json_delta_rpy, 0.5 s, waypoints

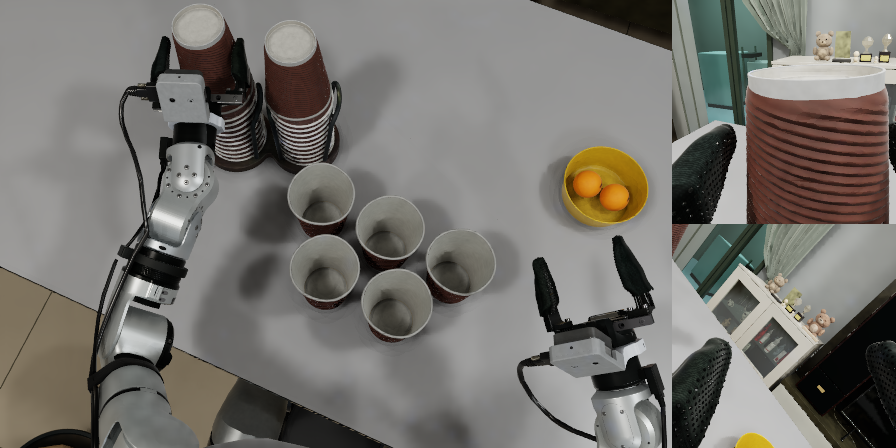R 351 -167 279, 77 61 20, 34 -65 68, 74. L 449 315 249, 93 34 15, 35 -94 1, 77. Camera 67 -16 961, 31 13 -94, 38 -92 0

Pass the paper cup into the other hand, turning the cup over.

{"right": {"position": {"x": 0.6, "y": -0.4, "z": 0.5}, "rotation": {"roll": 0.0, "pitch": 0.3, "yaw": 0.3}}, "left": {"position": {"x": 2.3, "y": -5.5, "z": 0.0}, "rotation": {"roll": 0.5, "pitch": -0.2, "yaw": -0.3}, "grip": 1.00}}
